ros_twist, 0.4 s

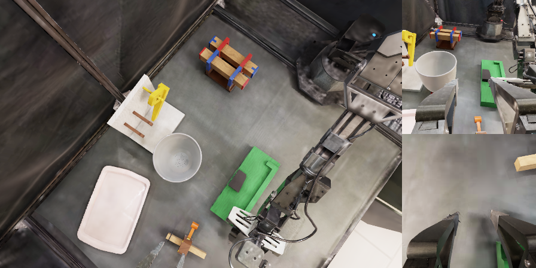R -91 103 31, -12 67 -74, 99 10 -7, 39. L 55 182 224, 16 -96 -23, -98 -18 7, 41. Camera 97 35 766, 12 -14 -98, -77 -64 0

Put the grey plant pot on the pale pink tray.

right_twist: {linear: {x: -0.004, y: -0.035, z: 0.019}, angular: {x: -0.30, y: -0.02, z: 0.03}}
right_gripper: {position: 0.038}
left_twist: {linear: {x: 0.007, y: -0.023, z: 0.002}, angular: {x: 0.36, y: 0.05, z: 0.01}}
left_gripper: {position: 0.040}
